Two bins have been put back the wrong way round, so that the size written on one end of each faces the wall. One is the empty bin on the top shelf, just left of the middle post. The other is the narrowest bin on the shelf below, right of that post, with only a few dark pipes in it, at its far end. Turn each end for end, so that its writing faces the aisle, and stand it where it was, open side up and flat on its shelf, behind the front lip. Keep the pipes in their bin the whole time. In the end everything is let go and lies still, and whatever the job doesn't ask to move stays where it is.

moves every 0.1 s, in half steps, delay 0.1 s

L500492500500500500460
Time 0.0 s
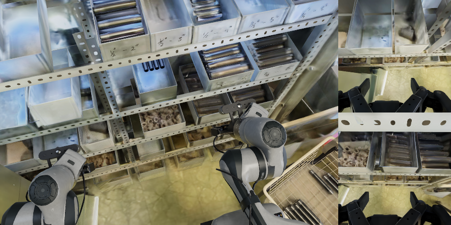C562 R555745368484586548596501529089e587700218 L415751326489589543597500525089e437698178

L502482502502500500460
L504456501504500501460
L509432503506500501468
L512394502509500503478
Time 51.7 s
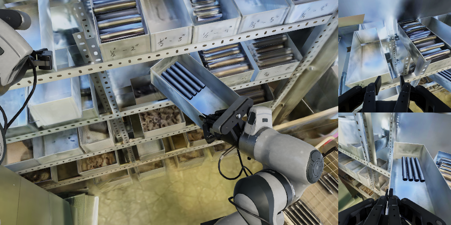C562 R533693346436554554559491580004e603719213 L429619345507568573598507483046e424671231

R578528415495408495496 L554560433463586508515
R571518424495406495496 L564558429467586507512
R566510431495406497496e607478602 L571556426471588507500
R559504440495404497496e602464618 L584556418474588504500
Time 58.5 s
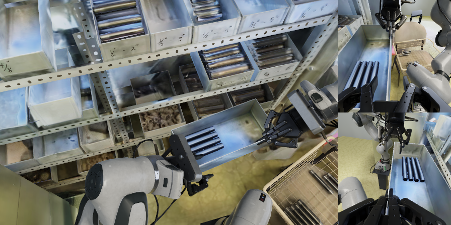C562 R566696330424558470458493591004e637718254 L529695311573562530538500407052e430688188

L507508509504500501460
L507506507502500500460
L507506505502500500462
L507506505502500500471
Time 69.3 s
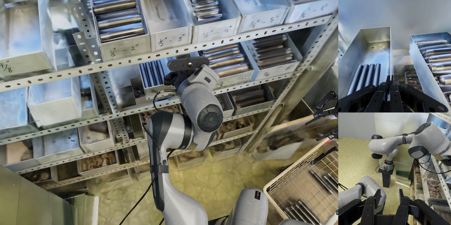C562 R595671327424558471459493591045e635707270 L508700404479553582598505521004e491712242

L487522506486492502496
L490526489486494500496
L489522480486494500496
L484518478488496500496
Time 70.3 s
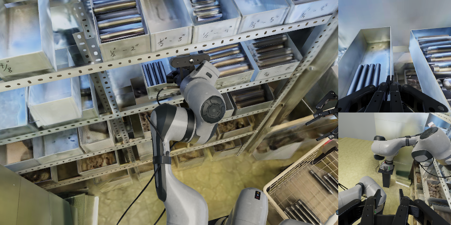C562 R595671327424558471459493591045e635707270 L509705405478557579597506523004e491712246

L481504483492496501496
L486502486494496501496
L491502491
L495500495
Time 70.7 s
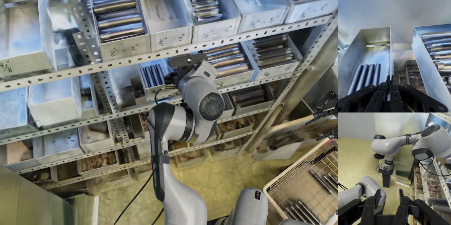C562 R595671327424558471459493591045e635707270 L507705403478560577597506523004e490711246

L497500494
L497500494
L497500494
L495500497
L495500497
L495500497
L495500497
L495500497
L495500497
L497500496
L498506498
L498512498
L498512498500500502540
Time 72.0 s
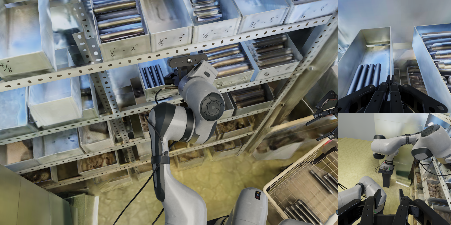C562 R595671327424558471459493591045e635707270 L507705403477560576597507524004e490711246

L498512498500500502540
L498512498500500500539
L502524500500500498530
L506528497497500496521
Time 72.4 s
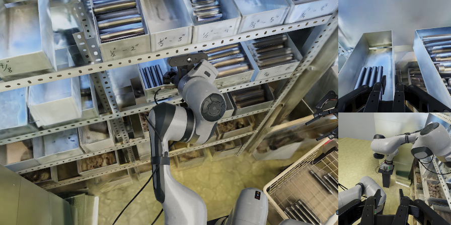C562 R595671327424558471459493591045e635707270 L506702402476558578597508525032e490711245

L509526493497500496512
L513510478
L517498465
L522486448495500497500
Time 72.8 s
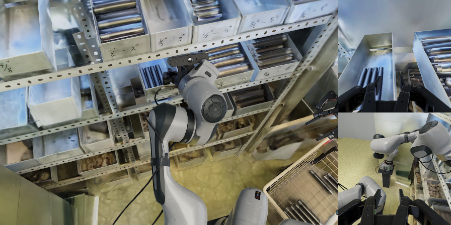C562 R595670327424558471459493591045e635707270 L507698401476557579597508524045e490710243

L524484435491500495500
L528480423491500495500
L529478416489498494500
L530484418489498494500
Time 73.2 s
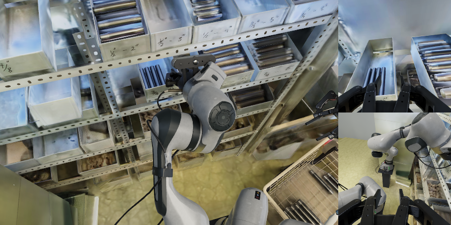C562 R595670327424558471459493591045e635707270 L510687389475555580597510524045e489709238

L529490427489498492500
L524506448489500492500
L519518465489500492500
L513532482489500492500
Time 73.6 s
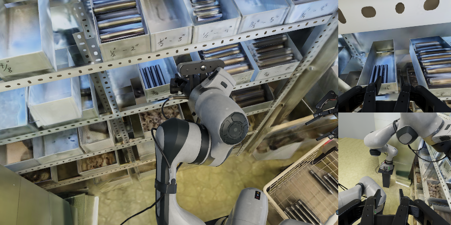C562 R595670327424558471459493591045e635707270 L512681381475555580597510524045e489707234

L511540492489498492500
L512544496489498492500
L512544498489500492500
L512542498489500492500
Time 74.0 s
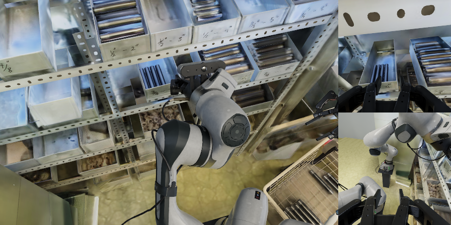C562 R595670327424558471459493591045e635707270 L512681380475555579597510524045e488707233

L512542498489500492500
L512542498489500492500
L512542498491500491500
L512544498491500491500
L514540500491500491500
L514538500491500491500
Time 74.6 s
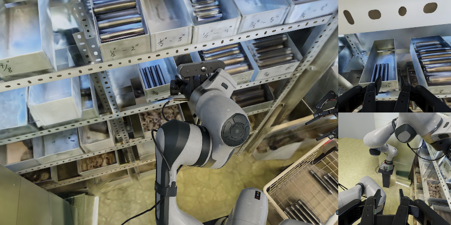C562 R595671327424558471459493591045e635707270 L512681380474556579596509525045e488707233

L514538502491502493500
L514536502493502493500
L514534502493502493500
L514534502493502493500
L514534502493502493500
L514534502493502493500
L514534502493502493500
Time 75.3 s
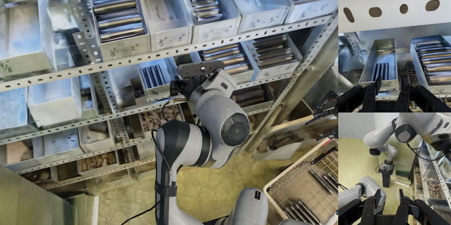C562 R595670327424558471459493591045e635707270 L512682380474557578596509525045e488707233

L514532502493502493500
L511524502495502495500
L506514501
L502508500
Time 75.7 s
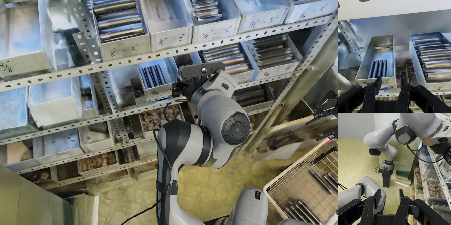C562 R595670327424558471459493591045e635707270 L513685380475559577597508525045e488707233

L500506500
L500506500
L502506500
L502506500
L500506500
L500506500
L500506500
L500506500
L500506500
L500506500
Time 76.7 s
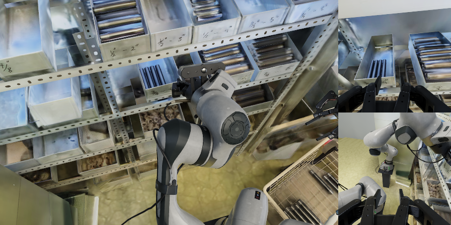C562 R595670327424558471459493591045e635707270 L514685380476559577597507525045e488707233

L498504500
hold
hold
hold
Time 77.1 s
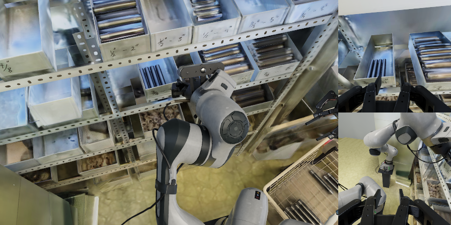C562 R595670327424558471459493591045e635707270 L513686380476560577597507525045e488707233

hold
hold
hold
hold
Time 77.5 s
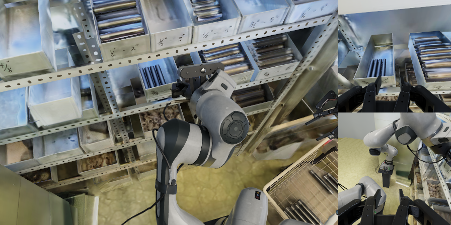C562 R595670327424558471459493591045e635707270 L514686380476560577597507525045e488707233

hold
hold
hold
hold
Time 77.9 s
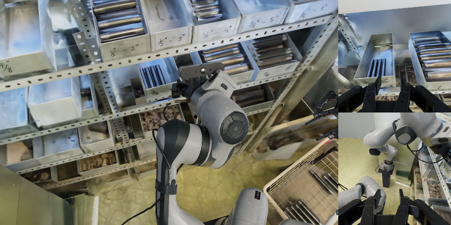C562 R595670327424558471459493591045e635707270 L513686380476560577597507525045e488707233

hold
hold
hold
hold
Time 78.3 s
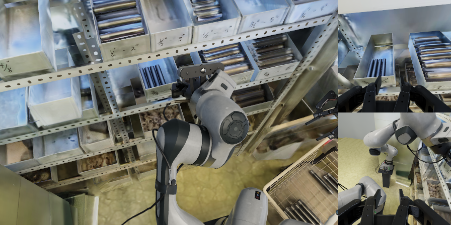C562 R595670327424558471459493591045e635707270 L513686380476560577597507525045e488707233

done
